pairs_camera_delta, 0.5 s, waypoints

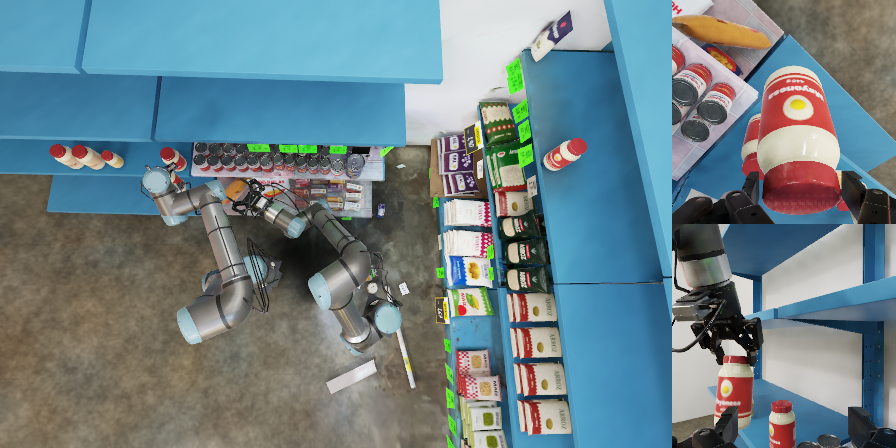R -408 -144 1422, -84 -53 7, 53 -82 20, 88. L -687 -196 1410, -38 -19 90, -74 66 -17, 69. Camera 1656, 5 -20 -98

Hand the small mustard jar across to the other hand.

R: position x=+0 y=+0 z=+0 rotation rx=-0.1 ry=+0.0 rz=+0.0 | L: position x=-121 y=-40 z=+108 rotation rx=+4.3 ry=+6.5 rz=+35.1 grip=-40
